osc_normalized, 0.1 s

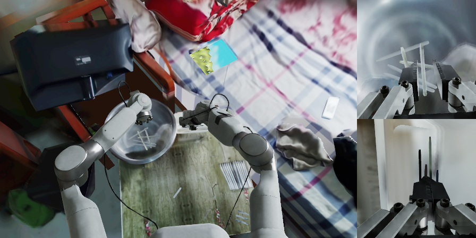R 675 -75 28, 25 18 -95, 97 1 26, 2. L 654 155 128, 16 5 -99, 27 -96 0, 18. Camera 75 16 1336, 44 -3 -90, -6 -100 0

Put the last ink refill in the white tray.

[-0.001, 0.000, -0.004, 0.002, 0.006, -0.008, 0.62, 0.000, 0.000, 0.000, 0.000, 0.000, 0.000, 0.61]
